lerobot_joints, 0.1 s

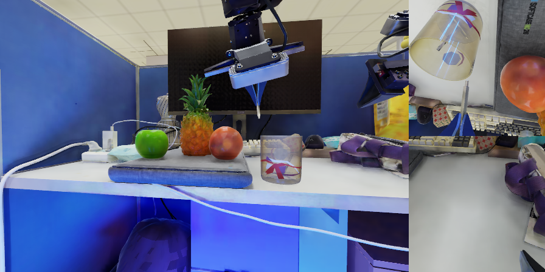R joints -9 34 21 -10 -10 -4, 278 -323 149, 90 0 -43, 0 -100 0, 87. L joints -57 125 122 -58 -13 138, 337 -118 162, 42 -28 -86, 22 96 -20, 4. Camera -30 -18 99, 100 1 -2, 1 -100 0
{"right_j1.pos": -9.2, "right_j2.pos": 34.4, "right_j3.pos": 20.5, "right_j4.pos": -9.9, "right_j5.pos": -9.7, "right_j6.pos": -3.8, "right_grip.pos": 99, "left_j1.pos": -57.1, "left_j2.pos": 125.0, "left_j3.pos": 122.2, "left_j4.pos": -57.9, "left_j5.pos": -12.9, "left_j6.pos": 137.7, "left_grip.pos": 4}

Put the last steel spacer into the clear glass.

{"right_j1.pos": -9.2, "right_j2.pos": 34.4, "right_j3.pos": 20.5, "right_j4.pos": -9.9, "right_j5.pos": -9.7, "right_j6.pos": -3.8, "right_grip.pos": 100, "left_j1.pos": -57.7, "left_j2.pos": 128.5, "left_j3.pos": 127.5, "left_j4.pos": -60.7, "left_j5.pos": -9.8, "left_j6.pos": 149.0, "left_grip.pos": 0}
